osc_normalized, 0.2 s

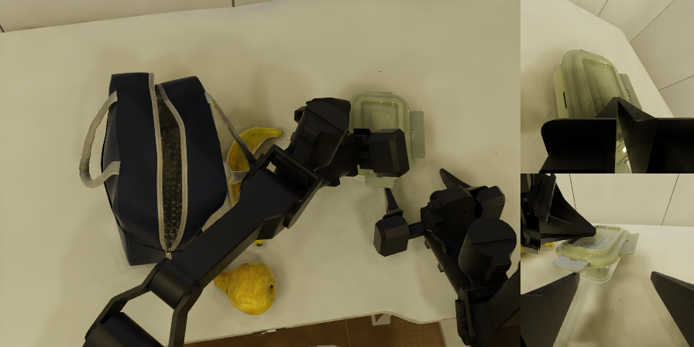R 396 -283 45, 95 15 -27, 16 -99 0, 86. L 467 -232 75, 46 -76 -45, -44 -64 63, 0. Camera 50 1 923, 41 -6 -91, -14 -99 0

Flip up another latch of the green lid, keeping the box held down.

[-0.006, -0.005, 0.011, 0.000, 0.000, 0.000, -1.00, 0.000, 0.000, 0.002, 0.000, 0.000, 0.000, 1.00]
